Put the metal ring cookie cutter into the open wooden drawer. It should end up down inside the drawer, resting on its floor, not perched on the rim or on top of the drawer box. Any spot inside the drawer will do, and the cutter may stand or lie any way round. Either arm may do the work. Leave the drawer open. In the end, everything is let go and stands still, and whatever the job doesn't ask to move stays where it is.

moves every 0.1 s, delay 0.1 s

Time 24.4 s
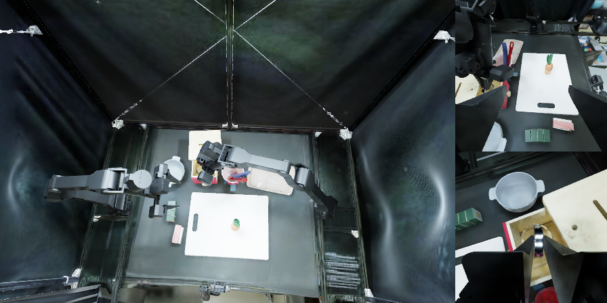C568 R471785349443581514534508594010 L455743306577563500501500400085

R500506500
R500505500
R500506500
R500505500
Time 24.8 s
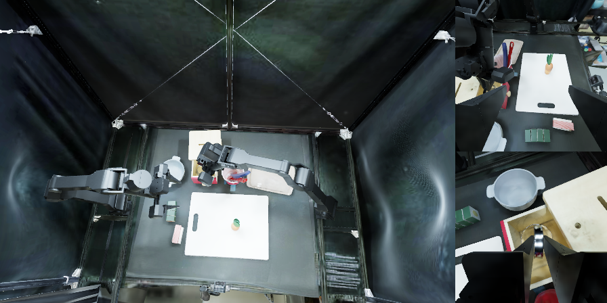C568 R471787349443581514534508594010 L455743306577563500501500400085

R500505500
R500505500
R500505500
R500505500
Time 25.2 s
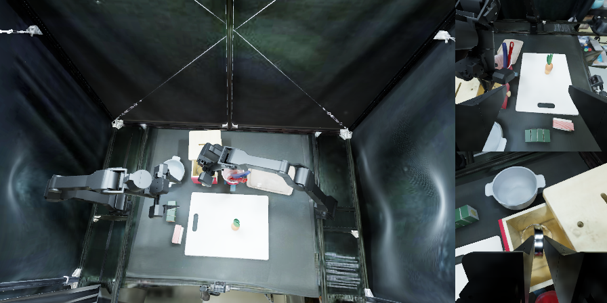C568 R470789349443581514534508594010 L455743306577563500501500400085

R500505500
R501506500
R500505499
R500505500
